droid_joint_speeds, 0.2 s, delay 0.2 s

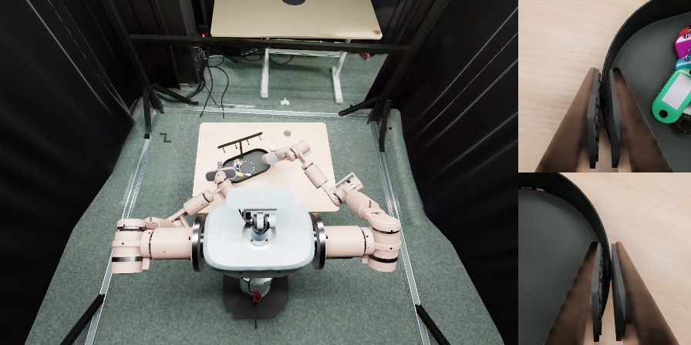R joints -51 90 52 -63 17 62 10, 613 -84 45, 52 23 -83, 42 -91 1, 5. L joints -102 -98 149 -93 26 92 -64, 510 187 47, 56 9 -82, 16 -99 0, 5. Camera -191 16 1357, 47 -2 -88, -2 -100 2

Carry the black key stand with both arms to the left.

[0.02, 0.08, 0.00, 0.11, -0.05, -0.04, 0.00, 1.00, 0.02, 0.05, -0.01, -0.08, -0.01, 0.03, 0.01, 1.00]
